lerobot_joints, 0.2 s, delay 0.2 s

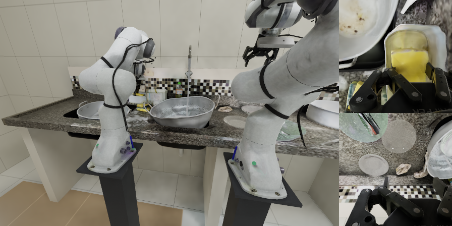R joints -4 -62 -7 -161 -2 125 -8, 345 -358 573, 46 1 -89, 0 100 1, 88. L joints -13 47 33 -87 -17 135 110, 720 506 284, 9 21 -97, 100 -1 9, 60. Camera -538 -53 628, 91 17 -37, 18 -98 0
{"right_j1.pos": -3.7, "right_j2.pos": -62.4, "right_j3.pos": -7.1, "right_j4.pos": -160.7, "right_j5.pos": -2.2, "right_j6.pos": 125.4, "right_j7.pos": -8.4, "right_grip.pos": 100, "left_j1.pos": -13.0, "left_j2.pos": 47.0, "left_j3.pos": 32.7, "left_j4.pos": -86.8, "left_j5.pos": -17.2, "left_j6.pos": 135.2, "left_j7.pos": 109.8, "left_grip.pos": 68}

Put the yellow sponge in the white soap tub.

{"right_j1.pos": -3.7, "right_j2.pos": -62.4, "right_j3.pos": -7.1, "right_j4.pos": -160.7, "right_j5.pos": -2.2, "right_j6.pos": 125.4, "right_j7.pos": -8.4, "right_grip.pos": 100, "left_j1.pos": -11.6, "left_j2.pos": 48.8, "left_j3.pos": 31.1, "left_j4.pos": -85.8, "left_j5.pos": -18.2, "left_j6.pos": 137.2, "left_j7.pos": 110.3, "left_grip.pos": 23}
